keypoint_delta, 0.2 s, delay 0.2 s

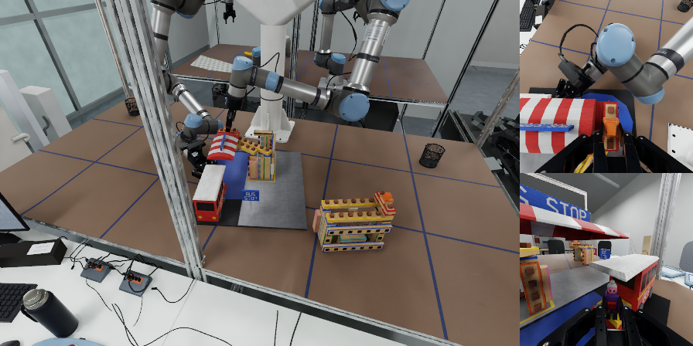R -206 770 918, 62 22 -75, -77 0 -63, 26. L -148 622 1118, -26 97 2, 8 1 100, 31. Camera 842, 0 62 78, 100 0 0

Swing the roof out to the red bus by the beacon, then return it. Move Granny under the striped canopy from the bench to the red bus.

R501503490481502485521502518 L500500500497500469503500531
